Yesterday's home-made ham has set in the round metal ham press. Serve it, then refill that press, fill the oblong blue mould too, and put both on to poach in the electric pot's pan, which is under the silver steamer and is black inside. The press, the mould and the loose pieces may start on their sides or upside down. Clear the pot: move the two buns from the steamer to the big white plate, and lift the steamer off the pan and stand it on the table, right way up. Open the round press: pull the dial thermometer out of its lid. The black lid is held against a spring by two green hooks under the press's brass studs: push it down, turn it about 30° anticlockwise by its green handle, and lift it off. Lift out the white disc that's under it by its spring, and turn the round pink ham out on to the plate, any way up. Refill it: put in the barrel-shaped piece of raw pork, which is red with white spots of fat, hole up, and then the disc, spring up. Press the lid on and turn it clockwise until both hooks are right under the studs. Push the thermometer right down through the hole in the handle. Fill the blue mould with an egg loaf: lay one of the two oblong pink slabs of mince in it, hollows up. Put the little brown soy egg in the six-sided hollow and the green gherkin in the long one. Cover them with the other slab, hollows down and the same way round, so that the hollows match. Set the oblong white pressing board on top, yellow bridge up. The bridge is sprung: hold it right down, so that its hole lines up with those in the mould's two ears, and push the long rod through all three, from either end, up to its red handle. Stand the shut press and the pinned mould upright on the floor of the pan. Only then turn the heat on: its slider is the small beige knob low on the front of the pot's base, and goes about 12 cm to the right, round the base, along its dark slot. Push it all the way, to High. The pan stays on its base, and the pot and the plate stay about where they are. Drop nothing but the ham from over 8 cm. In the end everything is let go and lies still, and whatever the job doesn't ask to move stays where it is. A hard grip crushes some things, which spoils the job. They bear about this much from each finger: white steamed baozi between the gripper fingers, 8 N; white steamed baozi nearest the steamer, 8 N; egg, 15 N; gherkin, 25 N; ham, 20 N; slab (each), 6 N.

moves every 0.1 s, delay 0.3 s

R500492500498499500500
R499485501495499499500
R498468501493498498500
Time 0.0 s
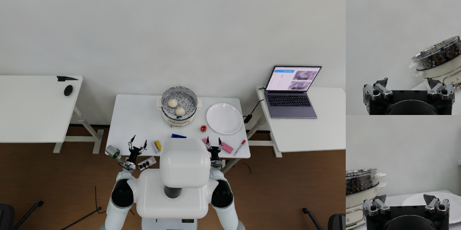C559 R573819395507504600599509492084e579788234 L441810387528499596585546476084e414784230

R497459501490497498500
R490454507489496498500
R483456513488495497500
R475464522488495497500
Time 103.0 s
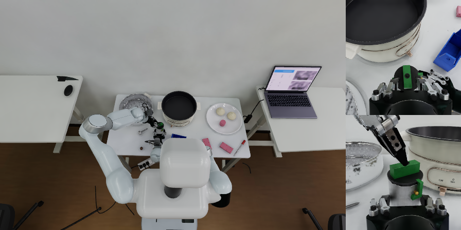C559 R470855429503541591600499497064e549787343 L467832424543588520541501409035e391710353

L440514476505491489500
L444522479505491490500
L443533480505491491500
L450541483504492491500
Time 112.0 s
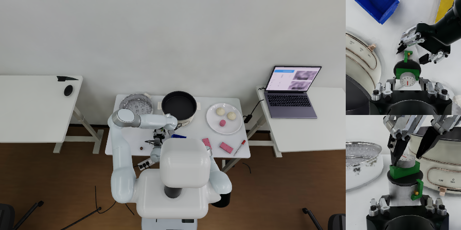C559 R470855429503541591600499497064e549787343 L472834425471586542416499445048e425714369

R500492500e504505494 L471472487501486488500e442498479
R500484500e507505495 L453483488500479483500
R498468499 L441488488500476482500
R496455499501500502490 L445486489501477482500
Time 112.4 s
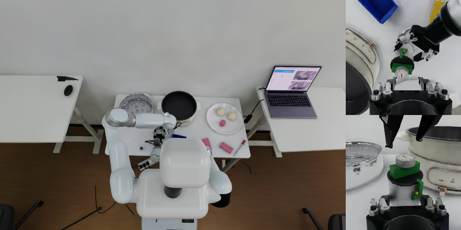C559 R471855429504541591600498497064e550787343 L469824420474588540421504439048e416710366

R502440500502503502490 L449487489500479484500
R510434499502506501490e515500499 L453488492500481485500e448516449
R513432498502506502490e513505493 L467491495501486489500e465515461
R516437494500507503490 L479496495500491493500
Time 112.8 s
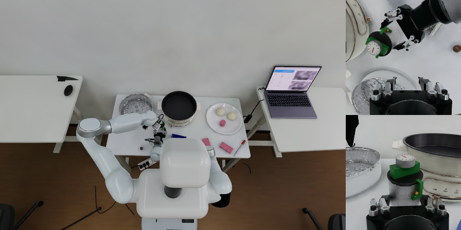C559 R473844427506542590600497494064e554787343 L446819416485593532449520417048e387713350

R525443497501507502490 L494498497500497496500
R533450499501509504490 L498499501
R545477507499510503490e499527459
R549493517499509503490
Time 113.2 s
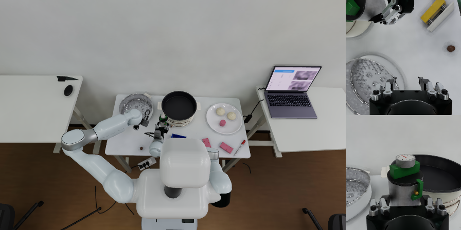C559 R481818427516541590599496485064e559790338 L433816414492595530467526409048e373717336

R548497533500508501490
R545493544501508501490e504496506
R540492552502508500490e495494511
R536495552502509500490
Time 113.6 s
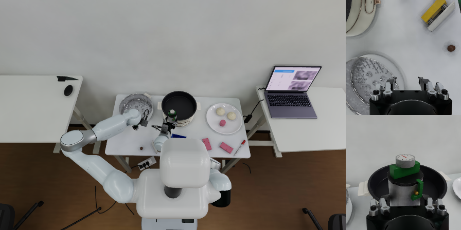C559 R501811434527543586596498472064e559798327 L433816414493595530468527409048e372717335

R531499554502508500490
R528499556502508501490
R527504555502508500490
R523507555502508500490
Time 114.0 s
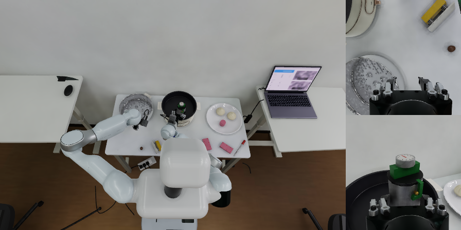C559 R516813452536542583592497462064e559795331 L433816414493595530468527409048e373717335

R514516538501505500490
R504520522
R497527510
R496531504e492495506
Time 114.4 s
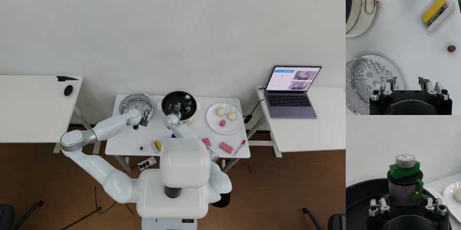C559 R529821473545542578587498451064e553788341 L433816414493595530468527409048e373717335

R495517502e497493507
R496501503
R496499502501500500517
R497499501501500500517
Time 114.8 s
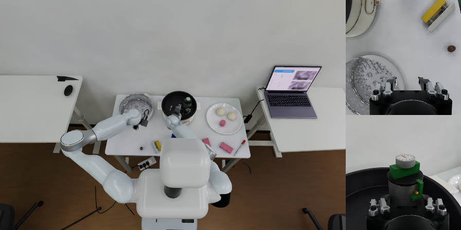C559 R529832475545542578587499450064e550787343 L433816414493595530468527409048e373717335

R497499501500499500514e503495505
R496498501e503495505
R498494502
R497497501
